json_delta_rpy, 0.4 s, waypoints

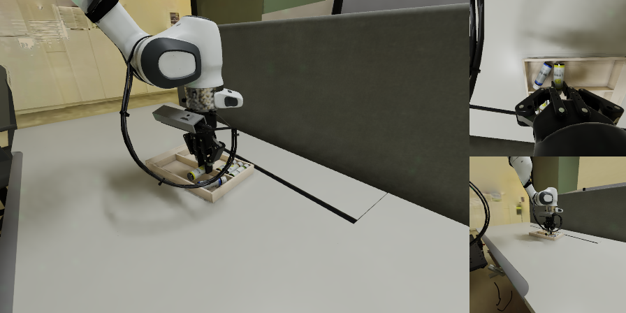R 667 -33 41, -1 0 -100, -17 99 0, 24. Camera 388 -505 353, 56 69 -46, 77 -64 -1

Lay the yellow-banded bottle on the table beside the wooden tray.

{"arm": {"position": {"x": -4.0, "y": 1.8, "z": 34.7}, "rotation": {"roll": 0.1, "pitch": -0.1, "yaw": 0.2}, "grip": 0.00}}
